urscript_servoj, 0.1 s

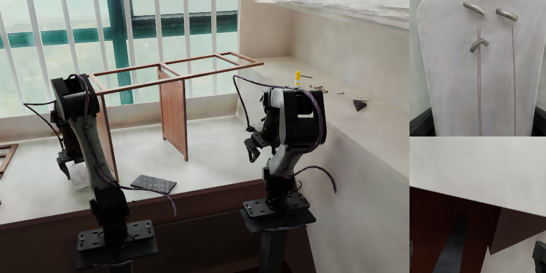R joints -15 55 38 -60 -6 -26, 170 -266 114, 22 5 -97, 21 -98 0, 89. L joints 17 123 84 -51 -1 1, 371 359 21, -1 1 -100, 28 -96 -1, 68. Camera -728 187 728, 85 -23 -48, -26 -96 0
servoj([-0.2533, 0.9684, 0.6562, -1.0513, -0.1039, -0.4559]) # right
rq_move(2) # right
servoj([0.3045, 2.1442, 1.4597, -0.8880, -0.0158, 0.0139]) # left
rq_move(62) # left

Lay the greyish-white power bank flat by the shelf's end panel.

rq_move(0) # right
servoj([0.2954, 2.1439, 1.4457, -0.8335, 0.0007, 0.0307]) # left
rq_move(179) # left
